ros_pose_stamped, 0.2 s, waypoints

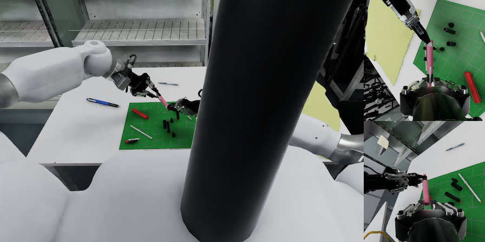R 546 80 98, 48 77 -42, 26 -59 -77, 15. L 622 124 97, 32 -54 -78, -37 68 -63, 14. Camera -102 29 688, 70 1 -71, -2 -100 -3
right_pose: {position: {x: 0.5458, y: 0.0803, z: 0.0984}, orientation: {x: -0.843, y: 0.000, z: -0.287, w: 0.454}}
right_gripper: {position: 0.0147}
left_pose: {position: {x: 0.6224, y: 0.1241, z: 0.0970}, orientation: {x: -0.237, y: 0.912, z: -0.322, w: 0.094}}
left_gripper: {position: 0.0138}

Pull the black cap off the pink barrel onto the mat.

right_pose: {position: {x: 0.5454, y: 0.0803, z: 0.0981}, orientation: {x: -0.844, y: 0.000, z: -0.284, w: 0.455}}
right_gripper: {position: 0.0000}
left_pose: {position: {x: 0.6521, y: 0.1402, z: 0.0955}, orientation: {x: -0.239, y: 0.911, z: -0.322, w: 0.095}}
left_gripper: {position: 0.0000}
